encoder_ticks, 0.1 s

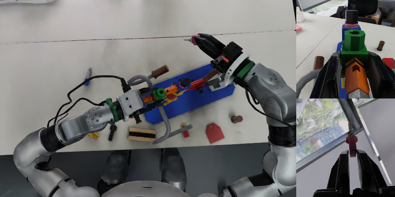R joints -94 -77 61 21 -64 -39 -23, 397 -113 323, 66 73 -19, -62 67 40, 7. L joints -60 64 -42 -32 -82 27 -1, 281 -21 219, 40 -88 -25, -91 -42 0, 26. Camera 176 -7 862, 15 2 -99, 3 -100 -1
978,1167,2743,2283,1317,1604,1789,7,1368,2777,1571,1688,1120,2354,2034,26

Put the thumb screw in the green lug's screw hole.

930,1208,2756,2286,1212,1600,1697,0,1368,2777,1571,1688,1120,2354,2034,0
